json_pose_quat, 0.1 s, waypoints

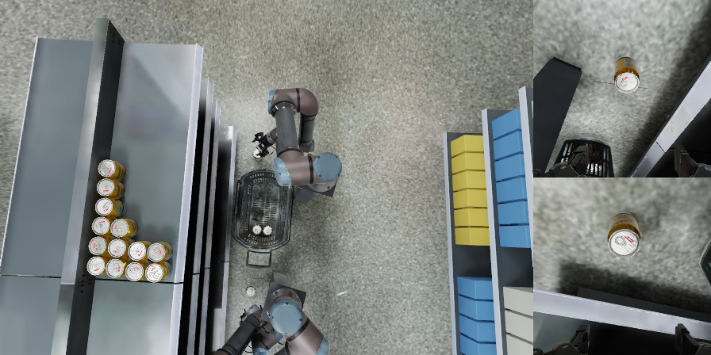R 382 -470 -916, 51 34 -79, -53 85 2, 87. L 112 452 -865, 32 -51 -80, 87 49 4, 88. Camera 155 28 1300, 5 -15 -99, -96 -29 0
{"right": {"position": [0.382, -0.470, -0.916], "rotation": [0.311, -0.258, 0.909, 0.101], "gripper": 0.087}, "left": {"position": [0.112, 0.452, -0.865], "rotation": [0.284, 0.487, 0.814, -0.143], "gripper": 0.088}}

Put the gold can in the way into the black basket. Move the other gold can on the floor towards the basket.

{"right": {"position": [0.376, -0.475, -1.019], "rotation": [0.303, -0.252, 0.914, 0.102]}, "left": {"position": [0.125, 0.425, -0.983], "rotation": [0.248, 0.552, 0.780, -0.157]}}
